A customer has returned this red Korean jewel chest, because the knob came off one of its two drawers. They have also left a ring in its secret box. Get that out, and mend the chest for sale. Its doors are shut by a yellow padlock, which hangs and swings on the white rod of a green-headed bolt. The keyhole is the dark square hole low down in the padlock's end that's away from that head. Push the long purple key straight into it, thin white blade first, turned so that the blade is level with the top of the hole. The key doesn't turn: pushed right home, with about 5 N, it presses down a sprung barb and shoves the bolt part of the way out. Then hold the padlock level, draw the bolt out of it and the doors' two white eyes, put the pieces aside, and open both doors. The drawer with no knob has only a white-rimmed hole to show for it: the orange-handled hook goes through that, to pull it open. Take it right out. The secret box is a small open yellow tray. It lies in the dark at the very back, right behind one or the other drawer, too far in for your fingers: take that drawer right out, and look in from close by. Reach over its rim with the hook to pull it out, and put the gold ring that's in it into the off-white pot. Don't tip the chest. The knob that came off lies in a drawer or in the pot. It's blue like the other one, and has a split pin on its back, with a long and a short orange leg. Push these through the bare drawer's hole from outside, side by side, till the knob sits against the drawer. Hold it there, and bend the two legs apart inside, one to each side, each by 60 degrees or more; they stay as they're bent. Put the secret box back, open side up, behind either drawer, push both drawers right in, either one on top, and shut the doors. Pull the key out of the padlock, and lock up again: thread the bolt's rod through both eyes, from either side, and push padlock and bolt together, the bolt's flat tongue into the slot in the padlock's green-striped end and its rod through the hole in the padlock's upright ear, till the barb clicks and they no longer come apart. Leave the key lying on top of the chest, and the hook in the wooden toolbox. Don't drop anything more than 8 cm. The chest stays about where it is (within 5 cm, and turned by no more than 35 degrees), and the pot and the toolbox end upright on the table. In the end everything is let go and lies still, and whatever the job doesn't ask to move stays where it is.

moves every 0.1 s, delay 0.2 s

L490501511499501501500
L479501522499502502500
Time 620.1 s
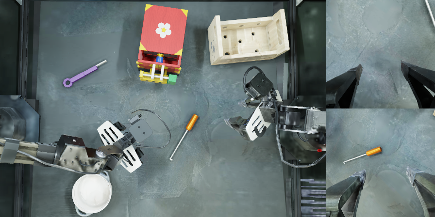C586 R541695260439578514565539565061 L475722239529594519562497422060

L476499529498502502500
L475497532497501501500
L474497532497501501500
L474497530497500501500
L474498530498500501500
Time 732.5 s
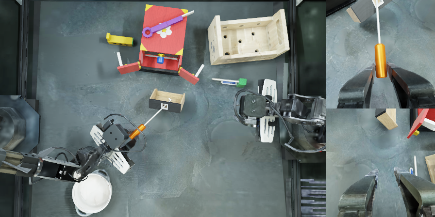C586 R542690257437578504508501600022 L478717242564567537565479427017

L504494502
L503495500
L502496500
L501497500
L500497500
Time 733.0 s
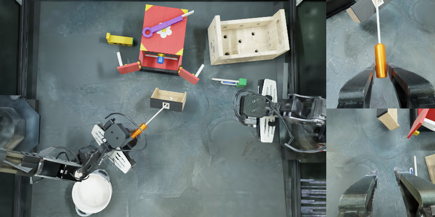C586 R542690257437578504508501600022 L480716242564567538565478427017

hold
hold
hold
hold
hold
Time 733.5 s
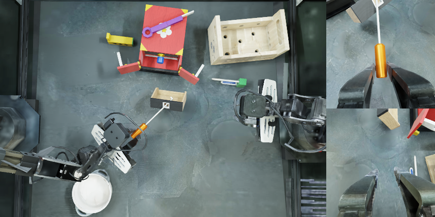C586 R542690257437578504508501600022 L480715243565566537565477427017

hold
hold
hold
hold
hold
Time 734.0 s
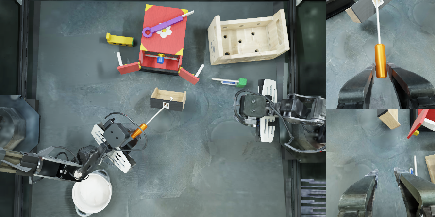C586 R542690257437578504508501600022 L480715243565566537565477427017

hold
hold
hold
hold
hold
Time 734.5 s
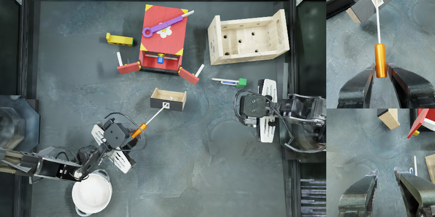C586 R542690257437578504508501600022 L480715243565566537565477428017

hold
hold
hold
hold
hold
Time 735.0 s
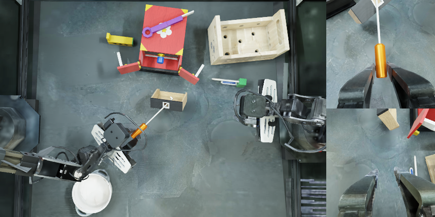C586 R542690257437578504508501600022 L480715243565566537565477428017

hold
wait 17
L500504500501501501490
L501507501
L500510501
L499513500501500502490
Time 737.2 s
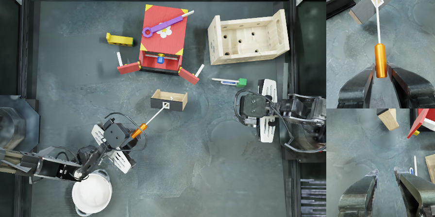C586 R542690257437578504508501600022 L480715242565566537565478427017

L499514501501499503490
L499514501501499503490
L500513501
L502512500501499502490
L504509500499499503490
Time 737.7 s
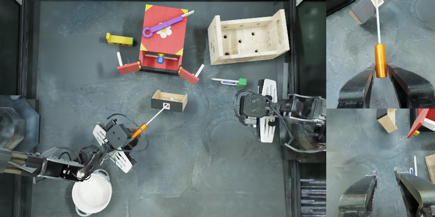C586 R542690257437578504508501600022 L480719243564567538565480427017

L506506498498498503490
L508503498496497504490
L509502498495496505490
L511501497494495505490
L511501496494494505490
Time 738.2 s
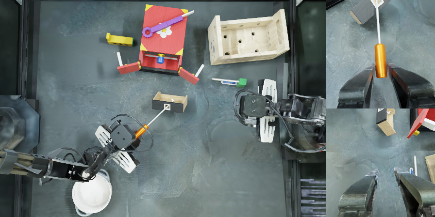C586 R542690257437578504508501600022 L481721242560571537567482428017

L512500495494494504490
L512500494494493503490
L511502493496492503490
L510504492497491502490
L509506489499491501490
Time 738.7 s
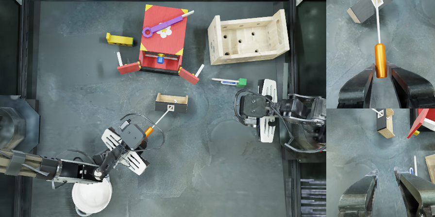C586 R542690257437578504508501600022 L485720240552577536573481434017

L509507485500492500490
L509508482500492499490
L509509482500491499490
L511508483500489499490
L511508483500489499490
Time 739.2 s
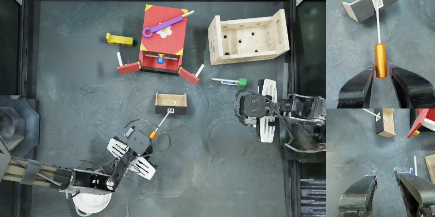C586 R542690257437578504508501600022 L489723235545578543582482446017

L511509484500488499490
L511509484500488500490
L512509485499488500490
L512509486499488499490
L512510487499488499490
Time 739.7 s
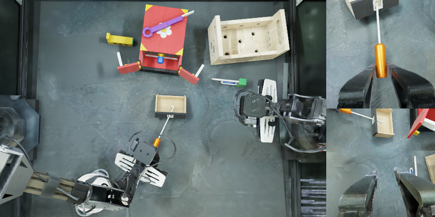C586 R542690257437578504508501600022 L493726230538578550590483459017

L511509489500488499490
L508505491500492499490
L508504493500494499490
L508504493499494499490
L508505492499494499490
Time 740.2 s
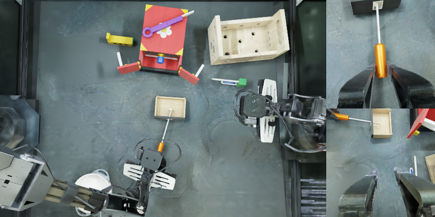C586 R542690257437578504508501600022 L497730227530578555595483473017

L506503494499496499490
L506502494500496499490
L507502494500495498490
L508503494500494498490
L506503494499495499490
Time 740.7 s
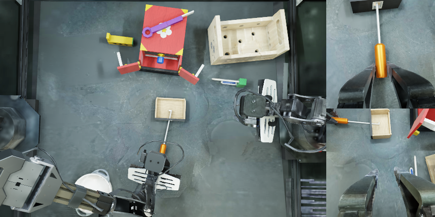C586 R542690257437578504508501600022 L500732226525578557597483481017

L505501495499496499490
L503500496
L503500497
L502500497
L502499497
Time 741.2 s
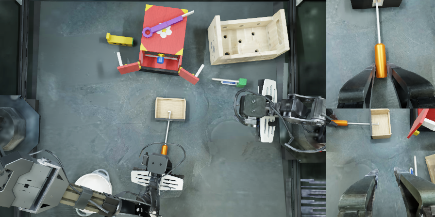C586 R542690257437578504508501600022 L501733225523578558597483485017

L502499497
hold
hold
hold
hold
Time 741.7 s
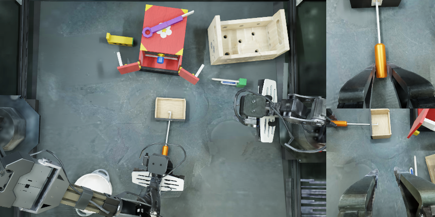C586 R542690257437578504508501600022 L502733225523578558597482486017

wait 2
R487509498499500495500 L501500499
R475517497499500490500 L501500498
R468519496500499487500 L501500497
R465519495500498487500 L501501495
R464520496500498487500 L502500495
R466519496500499487500 L502500495
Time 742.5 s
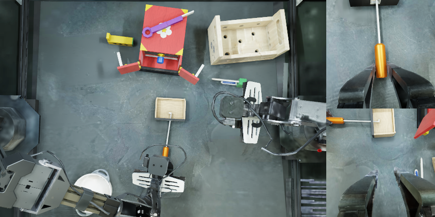C586 R534697256448585503509502600022 L502733224523578558597481486017

R465518496500499487500 L501500497
R465519496500499487500
R466518496499499487500
R467518496499499488500
R469516496500499489500
